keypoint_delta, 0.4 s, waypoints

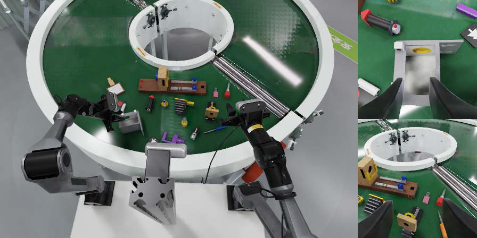R 203 627 391, -19 35 92, 98 -2 21, 53. L -246 805 444, 53 81 25, 28 11 -95, 29. Camera 921, 1 88 47, 100 -1 0

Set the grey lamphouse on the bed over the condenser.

R500500500496500499504499501 L494524488512489479518500472
